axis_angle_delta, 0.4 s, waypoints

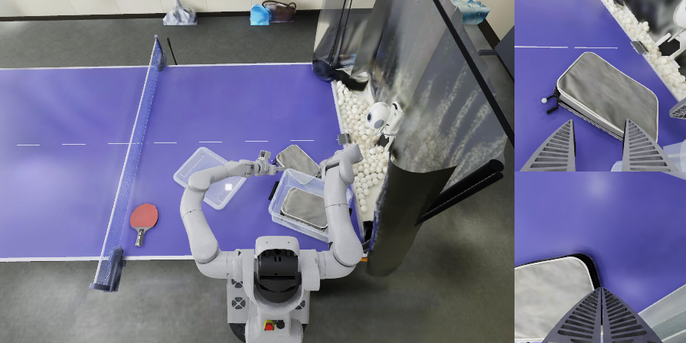R 591 -304 75, 16 18 -97, -89 -40 -22, 0. L 639 -72 95, 39 -59 -71, -42 -80 43, 74. Camera -145 45 1517, 47 1 -88, 0 -100 -2

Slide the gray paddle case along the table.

right position: 0.0 0.1 -0.4; rotation: 0.04 0.68 -0.73 0.6
left position: 0.3 -0.7 -0.3; rotation: -0.41 -0.82 -0.40 1.3; gripper: 7.4
